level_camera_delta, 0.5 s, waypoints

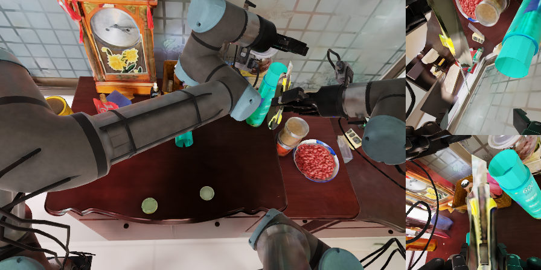R 251 545 427, -62 68 40, 76 64 9, 41. L 282 468 564, 84 47 27, -49 44 75, 87. Camera 959, 7 86 51, 100 -8 0

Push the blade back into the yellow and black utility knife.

R500500500500500500460 L509500497501502499501
